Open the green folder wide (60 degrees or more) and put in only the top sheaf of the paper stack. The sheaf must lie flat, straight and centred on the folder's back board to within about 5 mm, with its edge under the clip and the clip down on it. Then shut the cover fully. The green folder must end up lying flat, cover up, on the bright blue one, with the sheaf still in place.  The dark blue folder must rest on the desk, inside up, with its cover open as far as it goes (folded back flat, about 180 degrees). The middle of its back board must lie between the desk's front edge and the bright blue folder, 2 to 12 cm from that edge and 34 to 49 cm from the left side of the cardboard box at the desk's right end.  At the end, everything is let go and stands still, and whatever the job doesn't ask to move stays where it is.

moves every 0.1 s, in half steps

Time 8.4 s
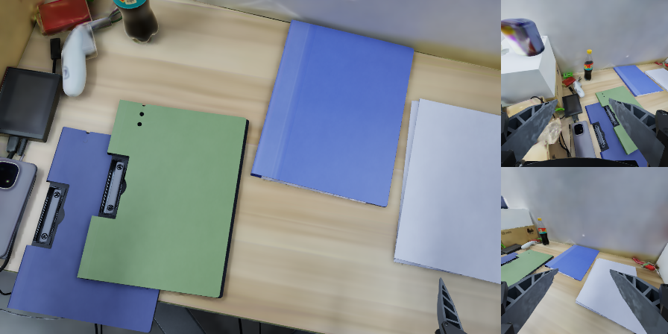C570 R573662274481526595598502520082e563614148 L402634314535559573591499458082e384608191

R499506510496500504500 L510510501498498498500
R500512522493500509500 L518520503498496496500
R497524548485498519500 L545546507495490492500
R497534568480498527500 L561566510491486489500
R496536582478496530500e563570568 L589588512489484485500
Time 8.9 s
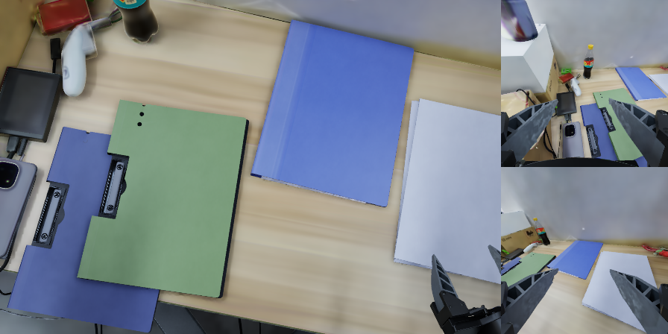C570 R572669284475535590596521518082e571621155 L410645316531560573594492467082e385611192

R496536586476496530500 L599600515489480483500e496520526
R498534590476496532500 L611606512487480481500e491518541
R496534590478496532500 L609610510485482483500
R500534590478496530500 L599612505481486489492
R500534590476496530500 L586618500478490498492
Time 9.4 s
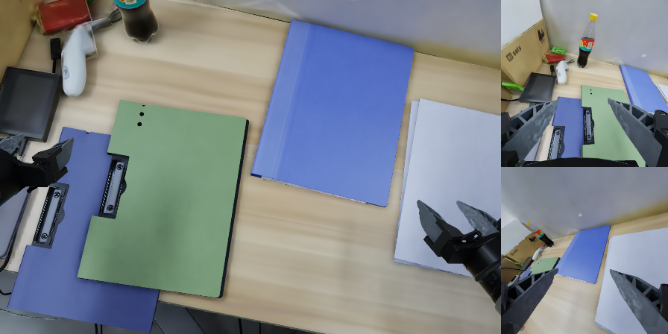C570 R570680304461546580584553511082e583636177 L434672319525567570597478487078e384618204

R500534592476498532495 L564624494471500516473
R501534594476498532495 L549628487464508531477
R503534594476498532500 L535616490470510530472
R503532594476500532500 L536606494475508522483
R502528588478500530500 L520574497485502513490
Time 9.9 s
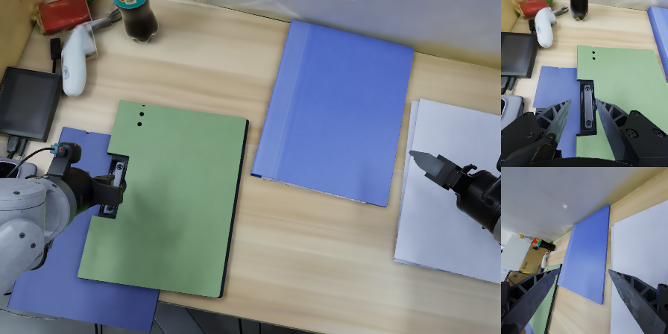C570 R570691324445550567565576497078e587644205 L443702315510586550599496487039e389631222

R500526582480500527500e514490619 L514542503
R500516562485500521500e520478589 L502516504
R509512537491498509500 L500506500e492490507
R505504518 Le490488507
R503500508
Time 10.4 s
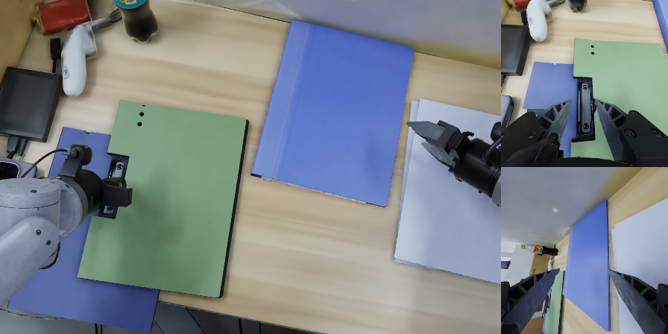C570 R569694335438549562555583490078e589642222 L444705316510587549599496487037e391633224

hold
hold
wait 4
L502510496
L504520494
L506520494
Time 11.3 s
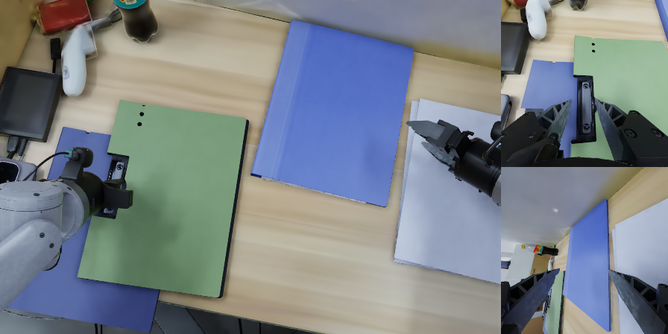C570 R569694335438549562555583490078e589642222 L444707315509587549599497487037e391633224

L504514496
L502508500
L502506500
L502506500
L502506500
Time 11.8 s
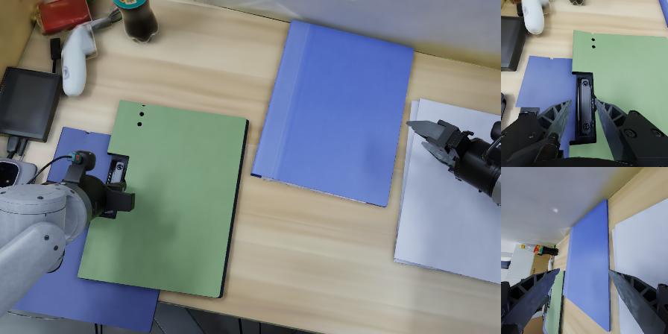C570 R569695335438549562555583490078e589642222 L444709315509587549599497487037e392634224

L502506500
L502506502
L502510502
L502512500
L502508500
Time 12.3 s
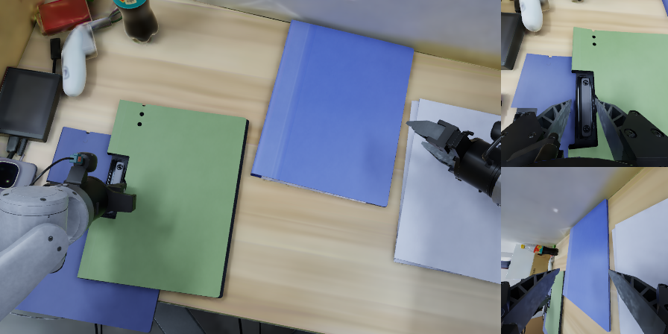C570 R569695335438549562555583490078e589642222 L444711315509587549599497487037e392634224

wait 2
L502502496
L502502496
L502502496
L502502496
hold
L500500498500502498463
L500500500500502498463
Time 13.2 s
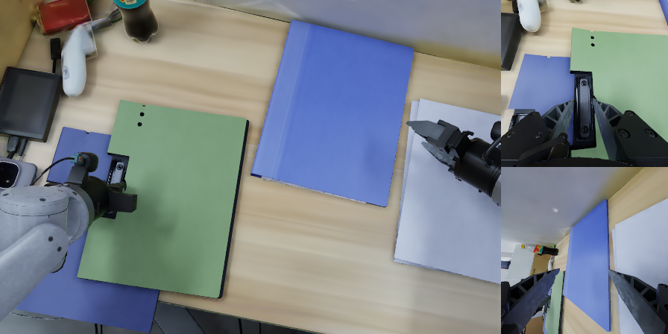C570 R569695335438549562555583490078e589642222 L445711315510586549599496487031e392634224

L496500500500500502471
L498500502500500502471
L498500502500500500471
hold
hold
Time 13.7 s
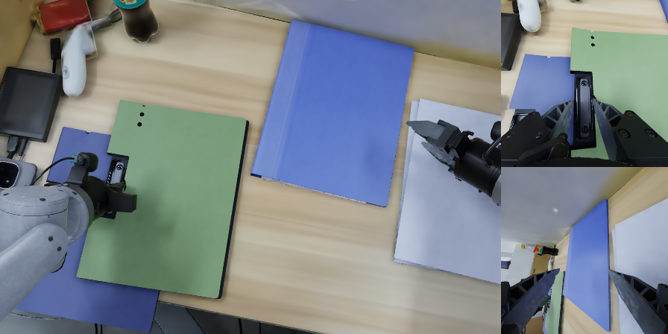C570 R569695335438549562555583490078e589642222 L444711315510587549599496487031e392634224

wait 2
L496488500
L494476500
L494462502
Re518484499 L494454506
Re522480500 L507456512
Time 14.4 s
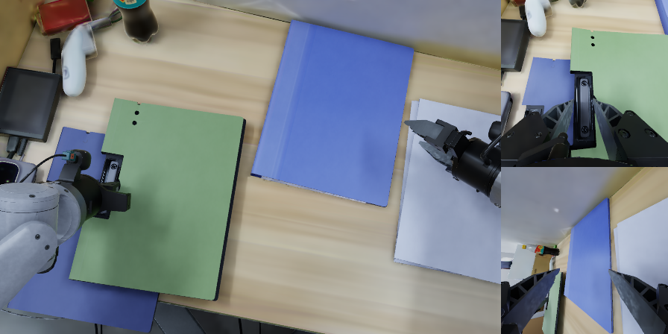C570 R569695335438548562555583490078e590641222 L443706314509587548599496487031e391632224

R508502497 L519462519
L553474534504502500490
L577484547504504500490
L596492551504504500490e559548564
Re522480502 L594490554504504500490e559538570
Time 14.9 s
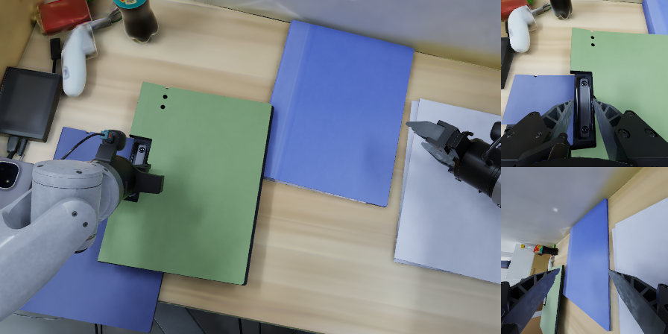C570 R569694335438548562555583490078e592640222 L457703322508587548599499485031e400641233

Re522478502 L594490552
R504504498 L592490554502504500490
L594492552
L592490552504504500490e563508568
Re516484503 L592492550e561498570
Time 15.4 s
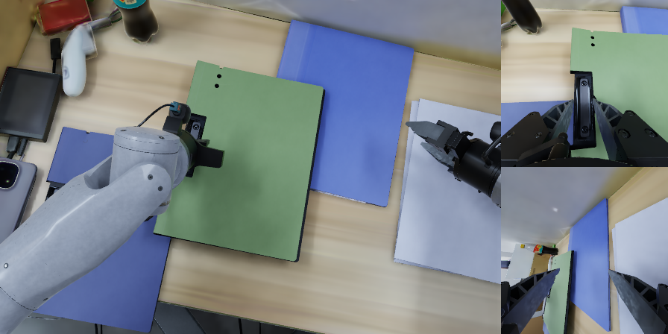C570 R569695335438548562555583490078e594638223 L479704333508587548598501482031e417647247

Re518480503 L588490552504504500490
R506500500 L590490552502504500490
R502498502 L590490550
L590490550502502502490
L590492550e576472561
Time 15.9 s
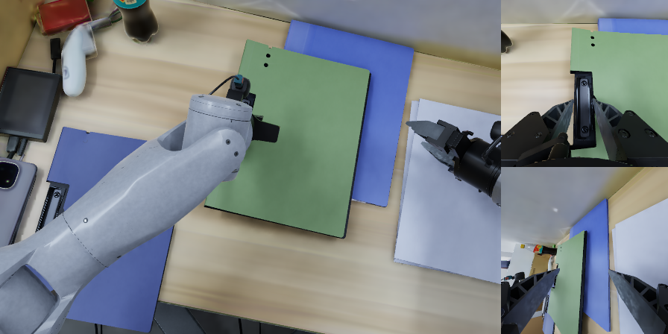C570 R569695335438549562555583490078e596636223 L500704343508587548598503479031e436645261

L592492550502504500490e576464559
Re512486501 L588490552504506502490
R496506496500504500500e510488497 L578494549
R493514492 L569502543
R481522489500504502500 L541516535
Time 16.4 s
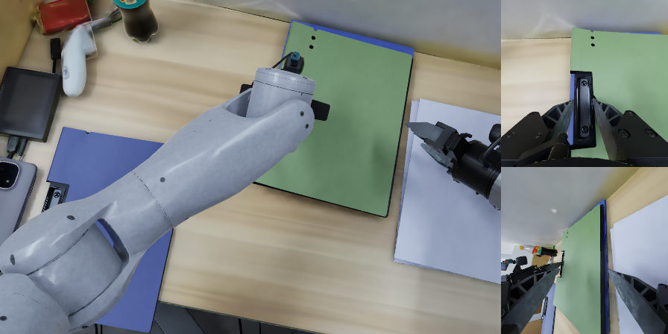C570 R569696335440549563555582489078e597635222 L519706354508587549597504477031e455637271

R477528490500506502500 L520526527
R477524490498506502500 L503524518
R479518491 L501512510
R488508497 L498502506
R492504499
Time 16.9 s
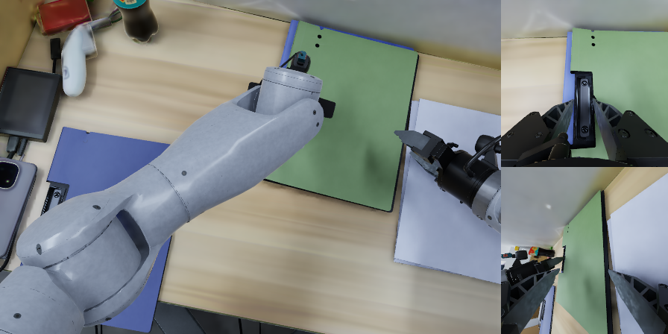C570 R566700333442549565555583487078e596637220 L521710356508586549597504477029e460635272

R496502498
R496502498 L496502502500500500473
R496502498 L496502502500500500473
L496502500500500500473
hold
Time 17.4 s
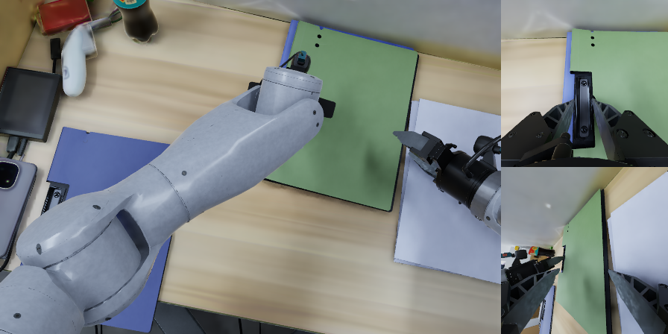C570 R566701333442549565554583487078e596637221 L521709356509586550597504476029e460635272

hold
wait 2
R494502506500502500500
R491506515
R485508513
R485512511
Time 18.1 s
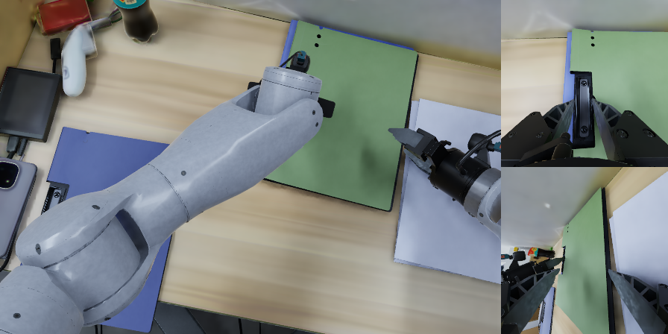C570 R564702335442549566554583486078e594638222 L521710356509586550597504476029e460635272

R486512507
R488510505
R492508505
R494510502
R496508500
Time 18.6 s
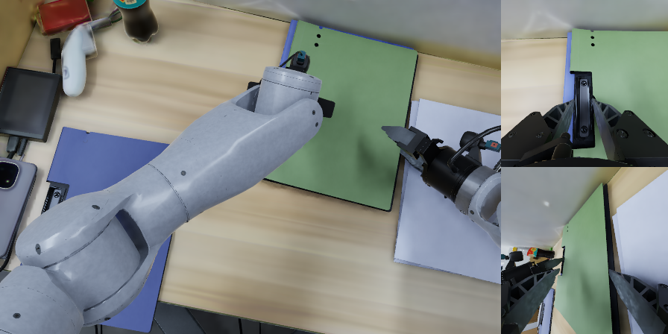C570 R561703336442548566554583487077e593639223 L520709356509586550597504476029e460635272

R498508496
R498508496
R498508496
R498508496
R500508496
R500508496
R500506496
R498500498
R498494500
R494494500
R488494503
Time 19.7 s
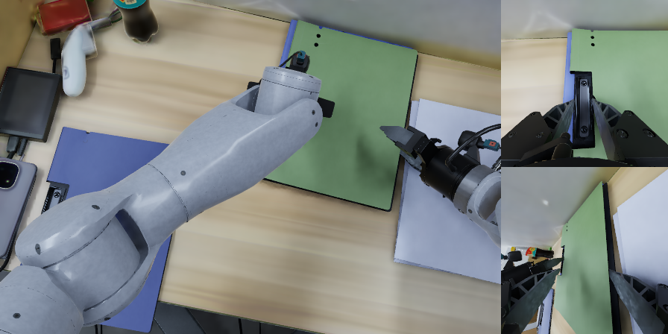C570 R561703336443549565555582486077e593639223 L520710357508586550597504477029e460635272

R478492508
R471492510
R480492507
R492492505
R498492504
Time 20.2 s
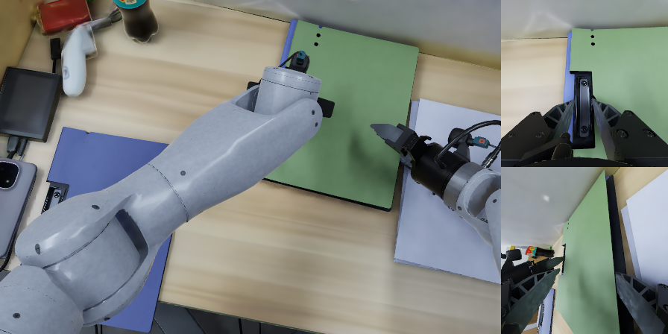C570 R557702337443549565555583486077e592640223 L520710357508586550597504477029e459635272

R498492504
R498494504
R498494502
R500494502
R500496502
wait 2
L502502500500500500514
L502502500500500500507
L500500498498500500505
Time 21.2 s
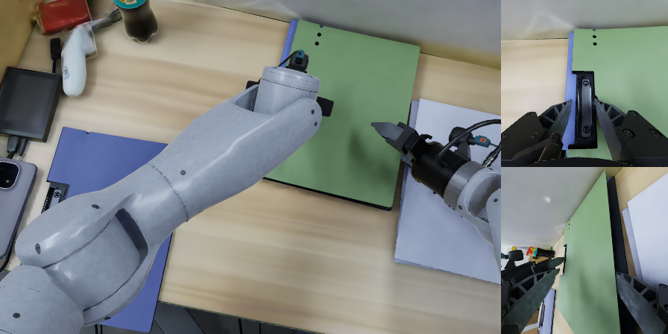C570 R557702337443549566554583486078e592640223 L520710357508586550597504477035e460635272

L504502496
L504502496
L504502498
L502500498
L500498498
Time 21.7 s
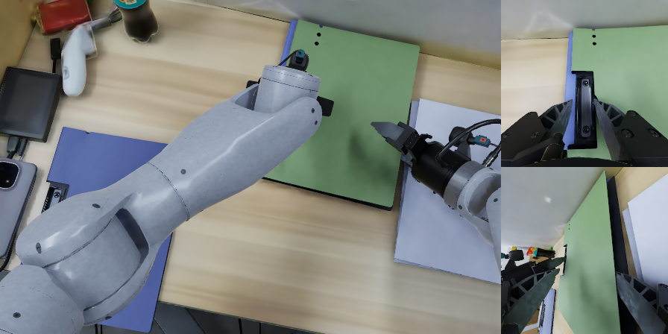C570 R557702337442549566554583486078e592640223 L520710357508586550597504477034e458635272

L498486494
L500474494
R498490494500502500500 L477446492499500486508
R497478490502504502500 L453422489498500474508
R495450486504504506500 L409414490497498462518
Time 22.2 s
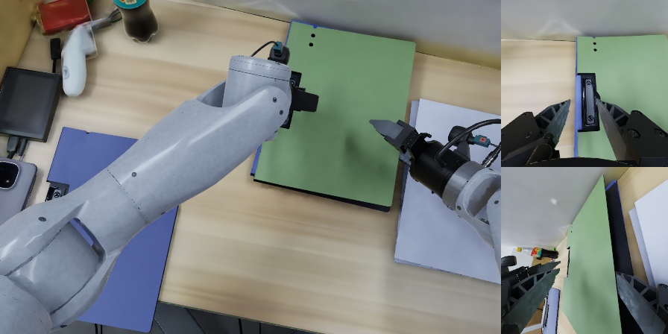C570 R555697337442546567552584486078e593639221 L513699353519587546597492476044e444638269

R493428484504506506500 L395412485495500452514
R483404493507506508500 L383410484495498450522
R476396500507506510500 L385408484495496450515e350472450
R462398507509508509500 L412402472495496450515e370464447
R453400509509508509500e489512481 L429398465495496452508
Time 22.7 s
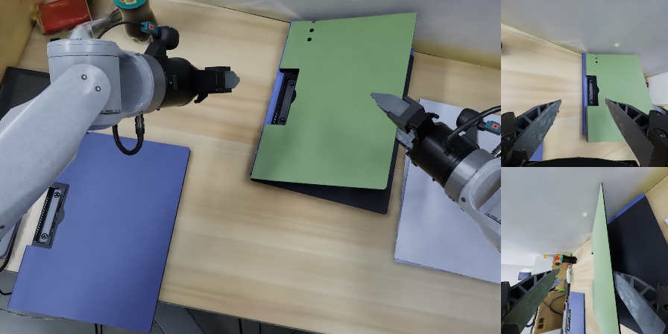C570 R549673337443537573544589488078e596637214 L490677346556573540583447480073e409636257

R437408510507508510500e477524492 L474392446495496450500
R425412517507508512500 L494390440497492450500
R411424518507508514500 L510404441497494456500
R405430523509508513500 L509424451498496466500e459482455
R395444523507508514500 L508448467498498478500e472484474
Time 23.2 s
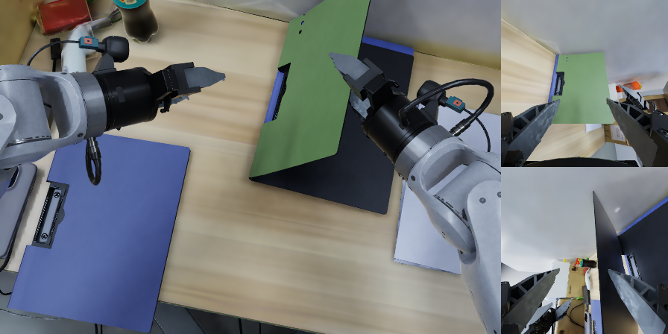C570 R529654342446528580534594491078e587644216 L490655333577549540558420487075e396633243

R390454526507508514500 L503468480499500488500
R384468526507506512500 L503480492502500494500
R384478526505504510500 L502488500
R397494523502502506500 L502492502
R411502522e430522533 L502492502
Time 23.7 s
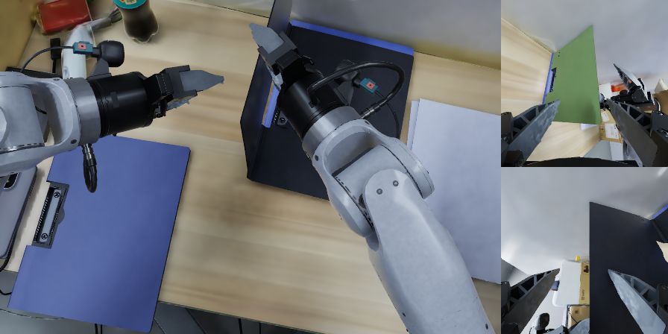C570 R503648348448520583527596494078e572652226 L490652331579546540555417487075e394632241

R441508516e447516522 L502492502
R463504511 L500492502
R498512506496502498500 L490500505
R520518505494502494500 L478510508500500504500
R556532504487504487493 L451536513501502512500
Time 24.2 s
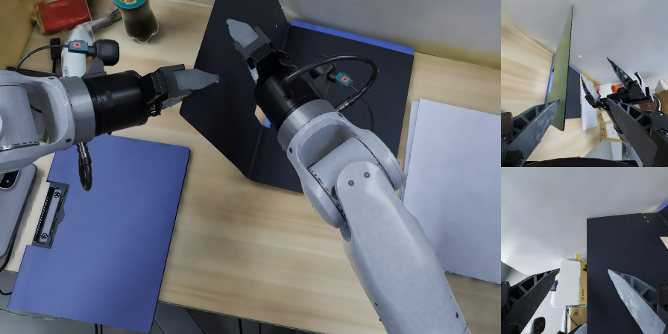C570 R499650350449524582529595490076e567653228 L487653331579547540556419486075e393631241

R582540504483506481493 L429550519503502516500
R609546506480508475490 L417570522501500520500
R623554506476506472494 L417584520501502520500
R631556507476508470491 L425594517499502520500e490484505
R635558509476508470494e538478505 L431602515499500520500e495488508
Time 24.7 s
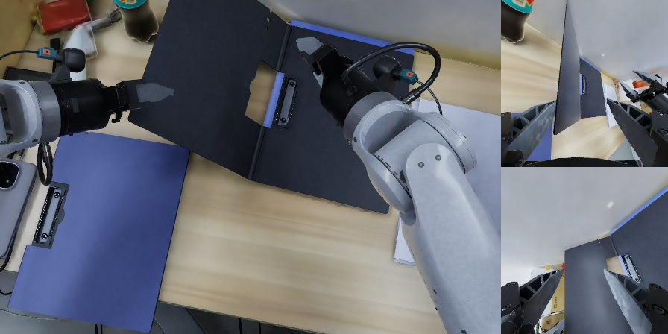C570 R525663351460549577548583471062e578648229 L468672336570559540569430482075e391628240

R631558507474508472491e531478510 L445598514501502520500
R633556509474510472494 L457592511499502516500
R633556507476508472491 L472580508499500512500
R635556507476508472494 L480574505501500512500
R635556507474508472491 L488564503501502510500
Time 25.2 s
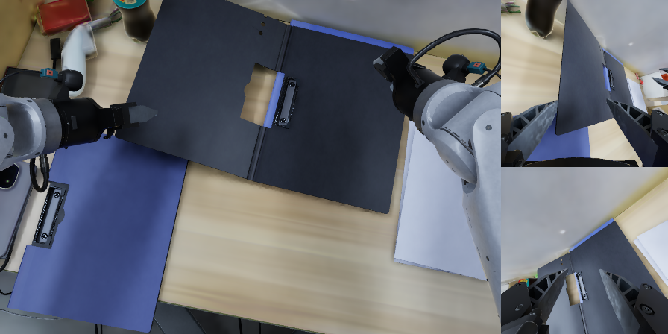C570 R556677352479573565563561452049e585642233 L459693339562567540578440480075e393630242

R631554507474508472494 L490558503498502506500
R631554505474508470491 L492552503
R633554505474508470494 L492550503500500504500
R631552505474510472491e495478546 L480532505
R631552505476510472493e487476551 L468514508
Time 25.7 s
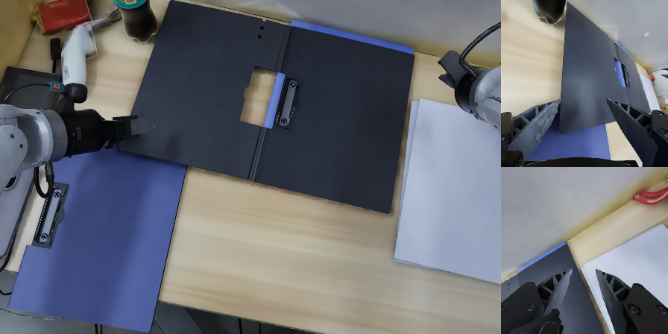C570 R588691353503588547572531438036e587635243 L455704339560569539579442480075e395632244

R594554503481506479494 L469470510
R570554501485504485500 L478436506
R536556500491504493500 L513432515505500508496
R516558499 L542454521505500518500
R504548498 L584478528508502526489
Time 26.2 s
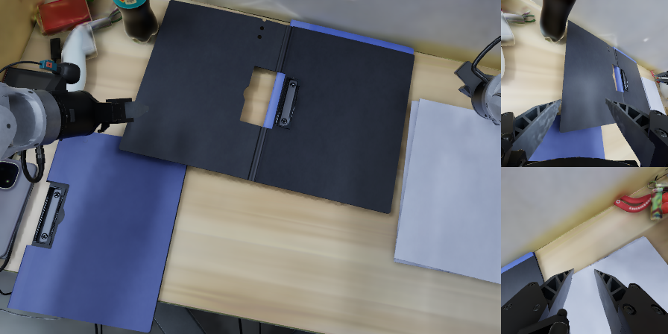C570 R600704354512591540572520434032e584633250 L456694343552575541585452480070e395630246

R504536494 L609492537512502533491e556530554
R504518498 L625502535512504535486e577532565
R506510496 L625502535510504533490
R506504498 L623502538510504533487
R506502498 L623506538510502535491
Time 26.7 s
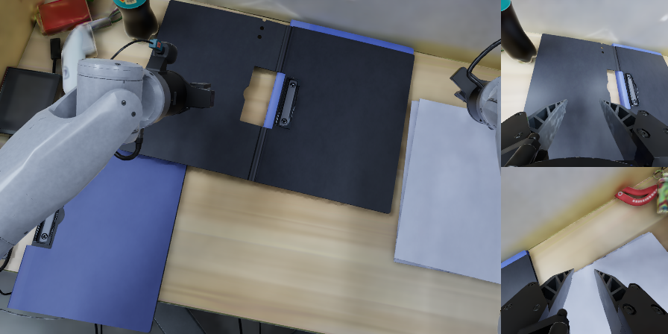C570 R599707354512591540572520434032e583633251 L481696353524583549596485477050e415637261

R506502498 L613504534510502531489
R506502498 L600504527508504528493
R506502498 L566502520505502520494e571484541
R504502498 L545502511503502512500e544482531
L517500509502500506500
